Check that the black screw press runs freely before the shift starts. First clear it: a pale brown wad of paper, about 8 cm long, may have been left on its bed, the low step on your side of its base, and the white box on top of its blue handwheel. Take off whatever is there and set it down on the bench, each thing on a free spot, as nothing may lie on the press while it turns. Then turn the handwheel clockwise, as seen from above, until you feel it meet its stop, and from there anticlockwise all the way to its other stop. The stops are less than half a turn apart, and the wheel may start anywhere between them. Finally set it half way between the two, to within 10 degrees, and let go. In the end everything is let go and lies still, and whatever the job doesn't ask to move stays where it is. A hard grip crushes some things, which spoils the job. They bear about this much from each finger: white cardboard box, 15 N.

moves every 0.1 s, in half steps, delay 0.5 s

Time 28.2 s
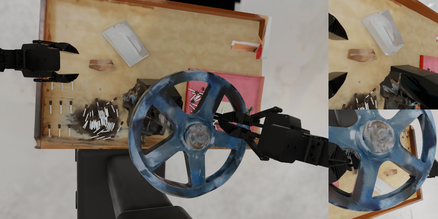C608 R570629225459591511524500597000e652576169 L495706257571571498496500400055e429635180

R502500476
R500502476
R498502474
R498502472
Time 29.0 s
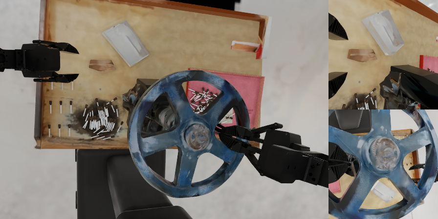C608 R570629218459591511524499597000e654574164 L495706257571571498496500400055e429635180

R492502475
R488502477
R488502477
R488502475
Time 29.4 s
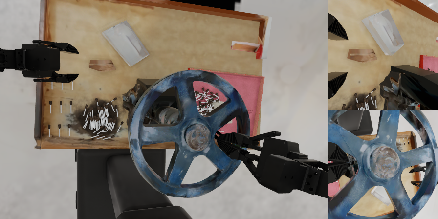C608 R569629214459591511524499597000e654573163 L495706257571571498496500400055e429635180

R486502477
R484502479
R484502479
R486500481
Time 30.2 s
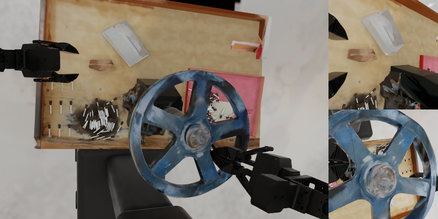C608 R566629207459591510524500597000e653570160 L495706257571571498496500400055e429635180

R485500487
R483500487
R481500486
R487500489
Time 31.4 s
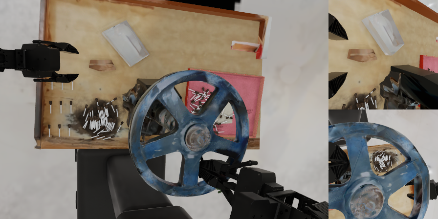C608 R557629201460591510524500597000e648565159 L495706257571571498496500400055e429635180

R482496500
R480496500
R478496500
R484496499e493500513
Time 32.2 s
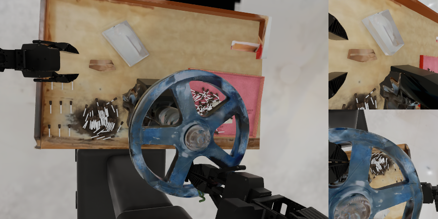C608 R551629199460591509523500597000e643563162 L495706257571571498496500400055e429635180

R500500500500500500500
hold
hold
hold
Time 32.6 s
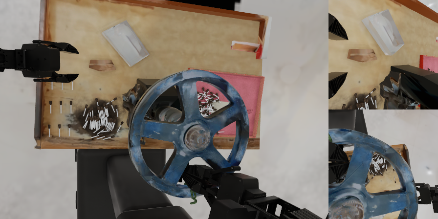C608 R549630199461592509524500597000e641562163 L495706257571571498496500400055e429635180

R506498501
R514496503502500504500
R518494502
R512498499
R512500501
R518502500
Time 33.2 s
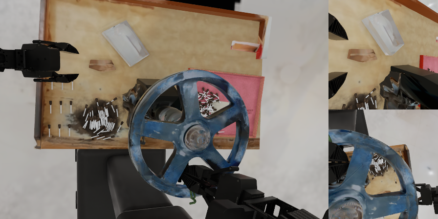C608 R549630199461592509524500597000e641562163 L495706257571571498496500400055e429635180

R520500500
R512500499
R514502503
R521504506
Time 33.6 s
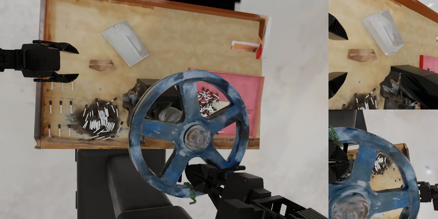C608 R552629200460591510524500597000e644564162 L495706257571571498496500400055e429635180

R525504508
R518504504
R516504505
R519504506
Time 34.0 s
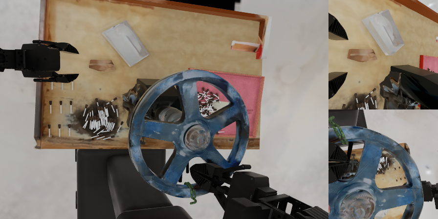C608 R554628200459591510523500597000e647566162 L495706257571571498496500400055e429635180

R523504510
R517504507
R517504507
R517502511
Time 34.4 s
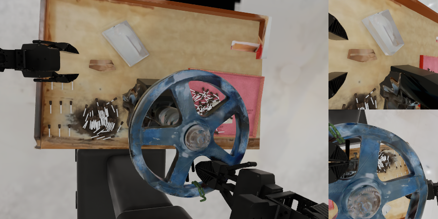C608 R557628201459591510523500597000e649567162 L495706257571571498496500400055e429635180

R519502512e511506489
R517504511e509500487
R517504511
R517502513
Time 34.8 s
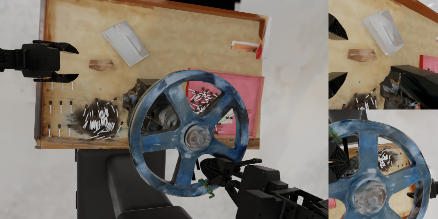C608 R560629202459591510523500597000e651569162 L495706257571571498496500400055e429635180

R518502517
R515502515
R513502515
R514500517
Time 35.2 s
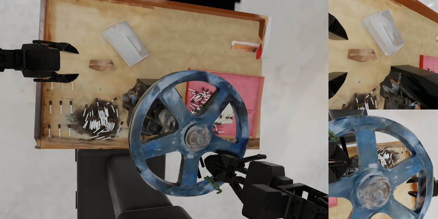C608 R563629204459591510523500597000e652570161 L495706257571571498496500400055e429635180

R514500519e505502492
R514500521e505500490
R514500521
R512500521
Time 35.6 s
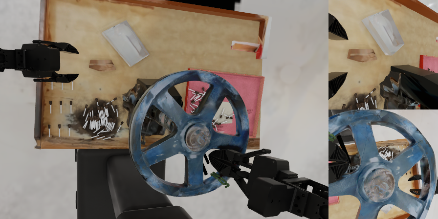C608 R565629207459591510523500597000e653571161 L495706257571571498496500400055e429635180

R512500523
R512500525
R510500525
R508500525
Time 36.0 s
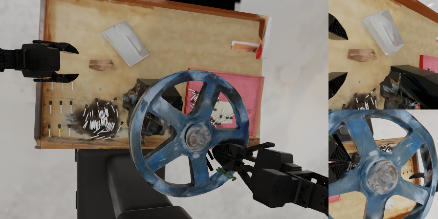C608 R567629210460591509523500597000e654572161 L495706257571571498496500400055e429635180

R506500526
R506500526
R506500526
R504500526
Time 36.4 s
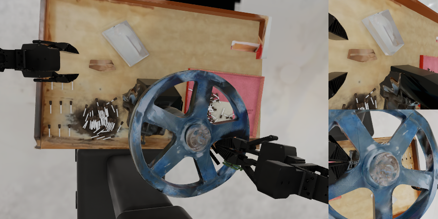C608 R569629213459591509523500597000e654572162 L495706257571571498496500400055e429635180

R502500526
R502500526
R500500524
R498500524
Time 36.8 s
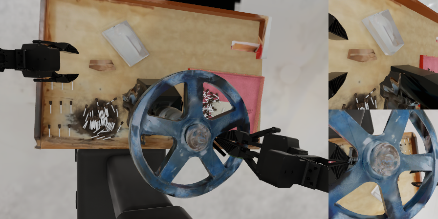C608 R570629217459591509523501597000e653573164 L495706257571571498496500400055e429635180

R496498524
R496498524
R496498524
R494498523
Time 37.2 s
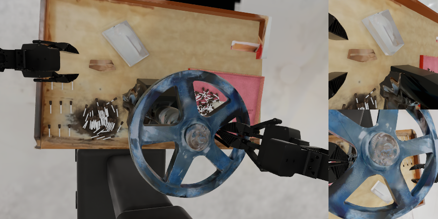C608 R570629221460591509523500597000e652573165 L495706257571571498496500400055e429635180

R494500523
R494500523
R492498521
R490498521
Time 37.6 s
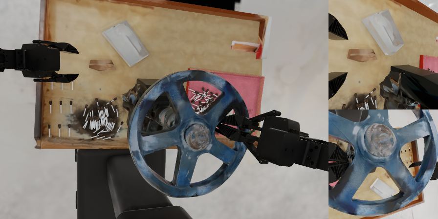C608 R569629225460591509523500597000e650573168 L495706257571571498496500400055e429635180

R490498521
R490498521
R488498519
R485498517
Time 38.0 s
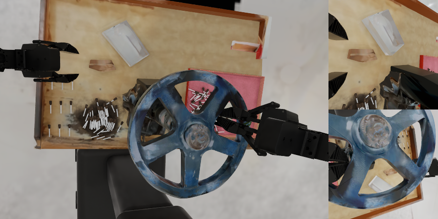C608 R568629229460591509524500597000e648572170 L495706257571571498496500400055e429635180

R485498517
R485498517
R483498518
R483500516
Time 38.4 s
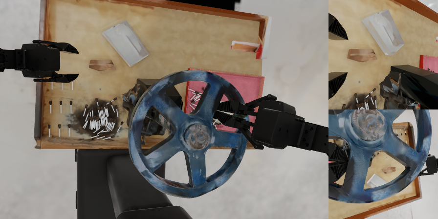C608 R566629232460591509524500597000e646572172 L495706257571571498496500400055e429635180

R483498516
R483498514
R481498512
R479498510
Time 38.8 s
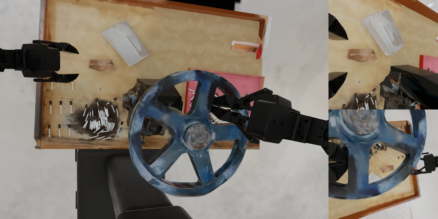C608 R564629234460591509524500597000e643571174 L495706257571571498496500400055e429635180

R479498510
R479498508
R479498508
R472496504
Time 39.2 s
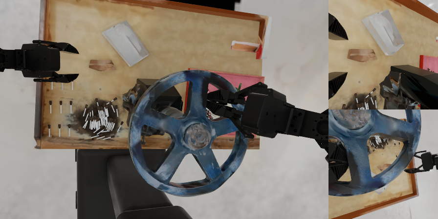C608 R560629237460591510524500597000e640570176 L495706257571571498496500400055e429635180

R466496505
R500500500500500500500
R500500500
R498498500
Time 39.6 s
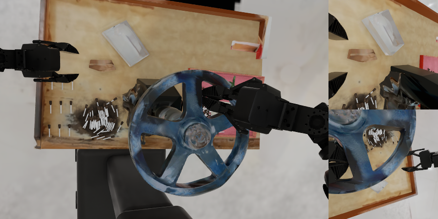C608 R558629239461592510525500597000e637570178 L495706257571571498496500400055e429635180

hold
hold
R502498498
R503498494
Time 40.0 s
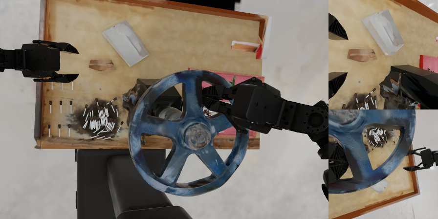C608 R558629239462592510526501596000e636569178 L495706257571571498496500400055e429635180

R513498487502498502500
R521498484502498504500
R526496478502498504500
R530496471502496502500
R531496465
R530504455
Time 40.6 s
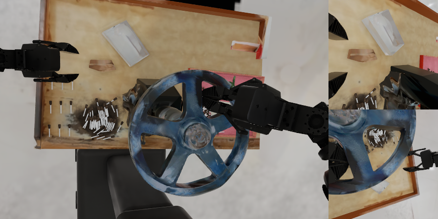C608 R559630238461592509526501597000e638570177 L495706257571571498496500400055e429635180

R528508449
R523508446
R517508442
R511506445
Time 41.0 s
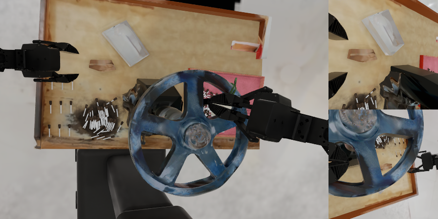C608 R565628234459590511524499597000e645571173 L495706257571571498496500400055e429635180

R507506461
R503506468
R501502470
R499500470
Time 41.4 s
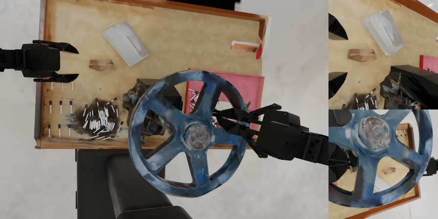C608 R569628225459590512524499597000e650573167 L495706257571571498496500400055e429635180

R500502474
R498502476
R498502478
R498502478
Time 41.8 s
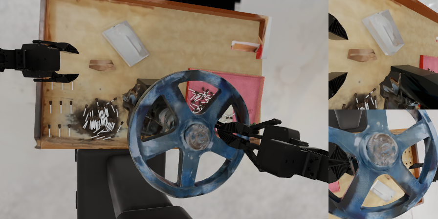C608 R570629219459591511524499597000e653573164 L495706257571571498496500400055e429635180

R498502480
R498502482
R498502482
R499500488
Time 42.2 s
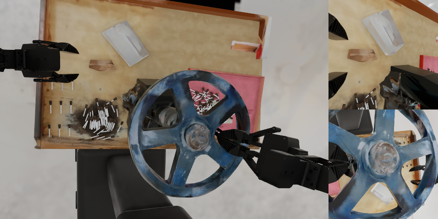C608 R569629216459591511524499597000e654573163 L495706257571571498496500400055e429635180

R499500492
R500500496
R500500496
R500500496e501496490
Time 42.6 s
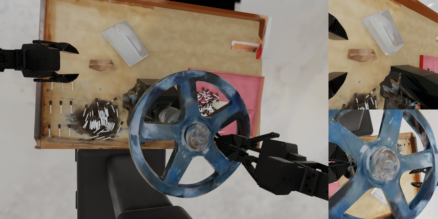C608 R569629213459591510524500597000e654572162 L495706257571571498496500400055e429635180

R500500496
hold
hold
hold
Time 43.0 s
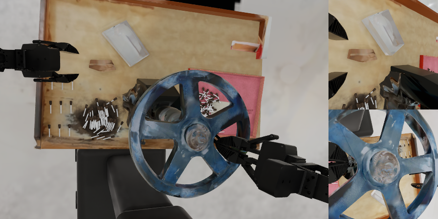C608 R569629213459591510524500597000e654572162 L495706257571571498496500400055e429635180

R506494499
R510486503
R525454506
R537424507
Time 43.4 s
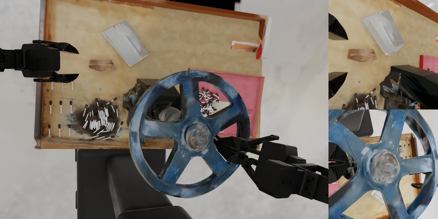C608 R569629212459591510524500597000e654572161 L495706257571571498496500400055e429635180

R543404504504504504540
R544398498504502504540
R534416499504502502540
R522442500502502502540
R512472503502502502540
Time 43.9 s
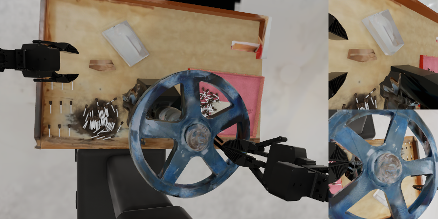C608 R573621212460591508523501597000e654571159 L495706257571571498496500400055e429635180

R506490505502502500540
R505498506502502500531
R503498506502502500518
R502498504502502500508
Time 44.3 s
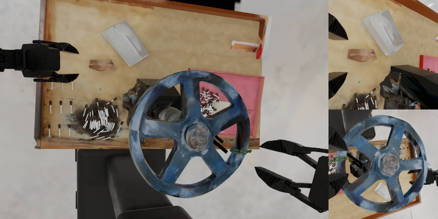C608 R580605210459591509523501597049e655570154 L495706257571571498496500400055e429635180

R502498504
hold
hold
hold
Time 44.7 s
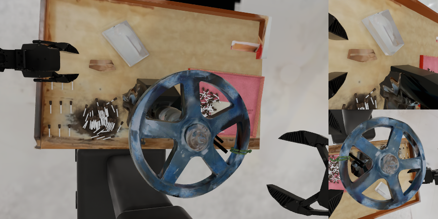C608 R580604211459591509523501597093e655569153 L495706257571571498496500400055e429635180

hold
hold
hold
hold
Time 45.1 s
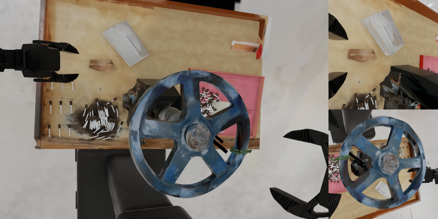C608 R581604211459591510524500597095e655569153 L495706257571571498496500400055e429635180

hold
hold
hold
hold
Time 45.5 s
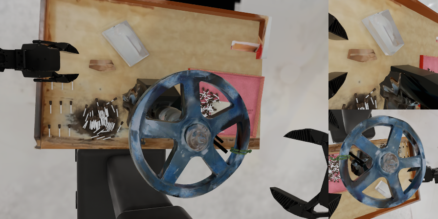C608 R581604211459591510524500597095e655569153 L495706257571571498496500400055e429635180

hold
hold
hold
hold
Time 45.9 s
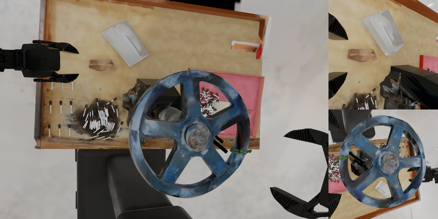C608 R581604211459591510524500597095e655569153 L495706257571571498496500400055e429635180

done
